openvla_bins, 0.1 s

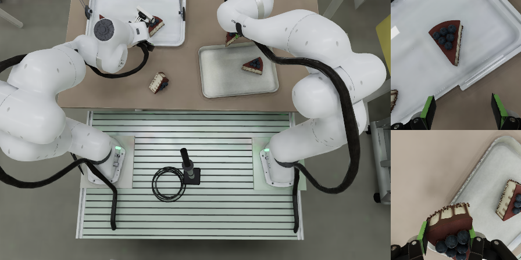R 159 -424 1149, 1 21 98, 63 76 -17, 58. L -229 -393 1183, 18 -22 96, 83 55 -3, 87. Camera 1148, 0 -21 -98

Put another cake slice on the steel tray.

144 140 129 127 128 122 168 128 128 128 128 128 128 254
